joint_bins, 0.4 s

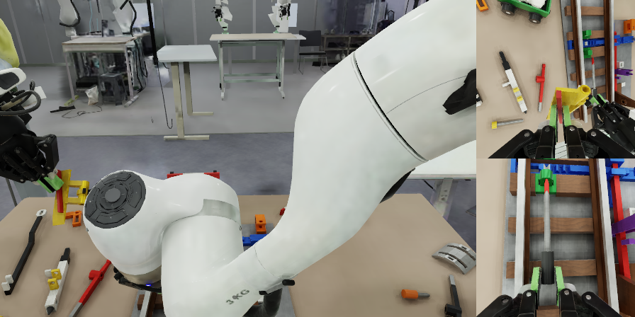R joints 34 15 26 -119 -51 138 94, 378 107 62, 50 2 -87, 6 -100 1, 16. L joints -52 -42 43 -139 8 124 -16, 451 314 240, 20 -40 -90, 0 -91 41, 5. Camera -108 -34 557, 90 1 -43, 1 -100 -1

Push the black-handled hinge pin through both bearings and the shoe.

130 133 126 128 122 131 134 0 128 128 128 128 128 128 128 0
